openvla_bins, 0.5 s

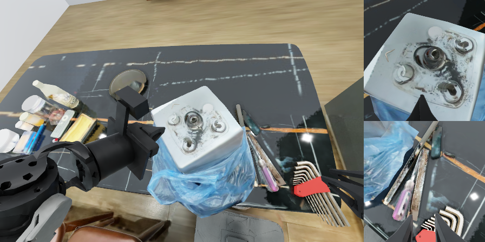R 327 123 314, -26 -20 94, 85 -51 12, 22. L -46 23 314, 58 -26 77, 75 53 -39, 0. Camera 556, -18 -43 -89

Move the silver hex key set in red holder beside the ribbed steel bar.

169 173 134 128 154 164 63 127 128 128 127 128 128 0
